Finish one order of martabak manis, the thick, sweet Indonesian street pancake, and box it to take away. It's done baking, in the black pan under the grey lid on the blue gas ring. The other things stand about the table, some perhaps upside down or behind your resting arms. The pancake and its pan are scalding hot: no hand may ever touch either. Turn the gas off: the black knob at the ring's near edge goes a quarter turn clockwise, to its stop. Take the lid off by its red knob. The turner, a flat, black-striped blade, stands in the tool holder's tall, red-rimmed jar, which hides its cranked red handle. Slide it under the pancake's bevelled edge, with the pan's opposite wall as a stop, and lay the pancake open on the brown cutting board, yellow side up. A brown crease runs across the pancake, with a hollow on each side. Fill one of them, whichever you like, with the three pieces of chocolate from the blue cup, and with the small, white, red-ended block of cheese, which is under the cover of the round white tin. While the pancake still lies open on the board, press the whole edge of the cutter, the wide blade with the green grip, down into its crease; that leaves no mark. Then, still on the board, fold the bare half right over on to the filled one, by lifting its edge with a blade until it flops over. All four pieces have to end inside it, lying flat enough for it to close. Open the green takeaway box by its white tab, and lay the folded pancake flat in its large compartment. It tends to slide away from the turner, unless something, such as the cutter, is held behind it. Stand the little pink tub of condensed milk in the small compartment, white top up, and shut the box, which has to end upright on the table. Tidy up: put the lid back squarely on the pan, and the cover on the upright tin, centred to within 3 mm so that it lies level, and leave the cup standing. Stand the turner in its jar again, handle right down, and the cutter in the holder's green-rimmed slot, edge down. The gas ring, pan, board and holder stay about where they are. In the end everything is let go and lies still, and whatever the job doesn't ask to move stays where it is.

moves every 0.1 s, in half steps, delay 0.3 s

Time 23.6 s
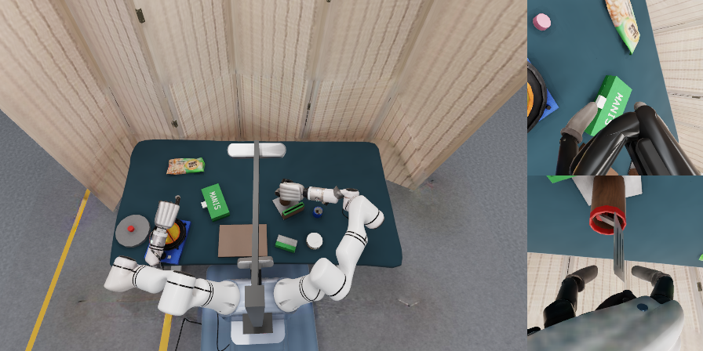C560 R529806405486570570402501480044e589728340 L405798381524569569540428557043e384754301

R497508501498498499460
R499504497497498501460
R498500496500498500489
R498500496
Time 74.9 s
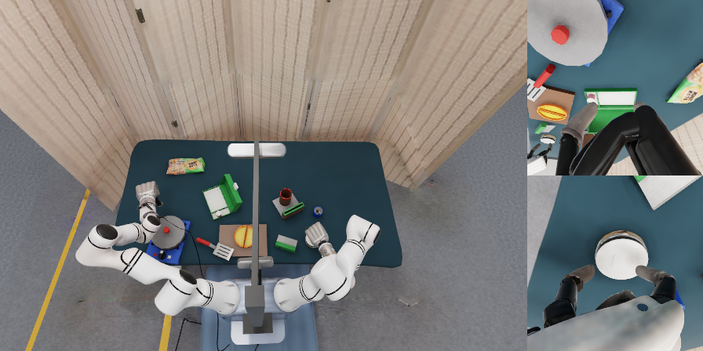C560 R564837355524596516446500584054e592749334 L388793388542589518461500592043e390698308

hold
R497498505499500497519
R495500508499500497519
R494500510498500499529
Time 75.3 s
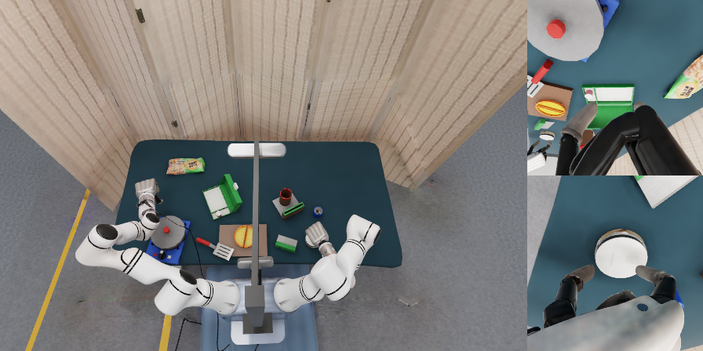C560 R564837355524596515446500584054e592748334 L388793388542589517461500592043e390697308

R495502508497500498523
R497514505498500499513
R499526502
R500520496
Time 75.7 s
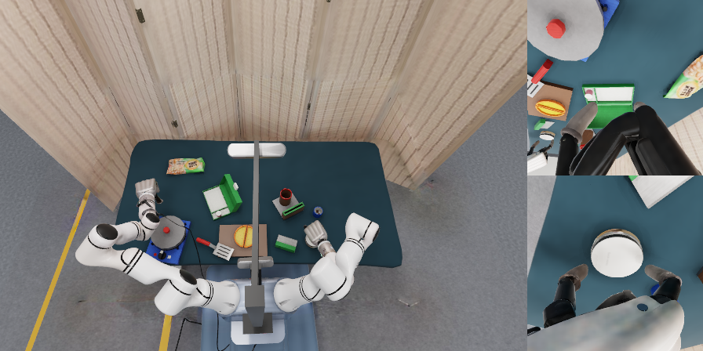C560 R563837356525596515446501584084e591748335 L388793388542589517461500592043e390697308

R499514497
R499514497
R499510497499502502466
R499506497499502502466
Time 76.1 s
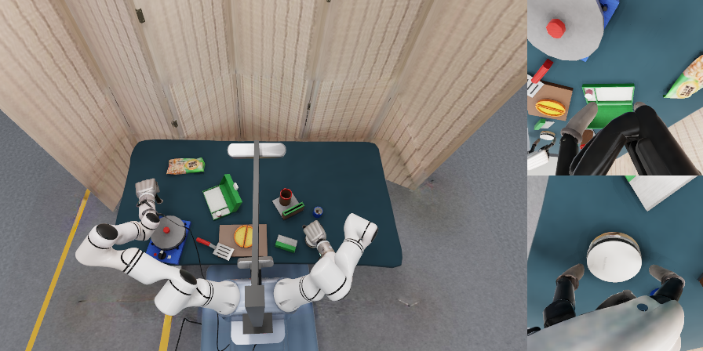C560 R563840357526595515446501584085e590749335 L388793388542589517461500592043e390697308

R501504498498500499484
R501502498498500499488
R501502498498500499488
R501502498500500500488
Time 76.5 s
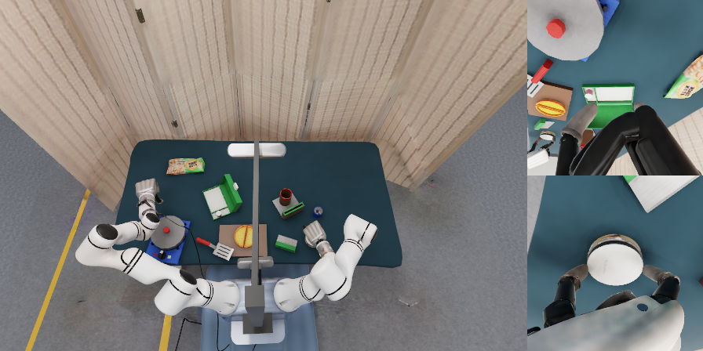C560 R563841357525596515446501584071e590750335 L388793388542589517461500592043e390697308

R501494498
R501486498
R500480500
R499478502
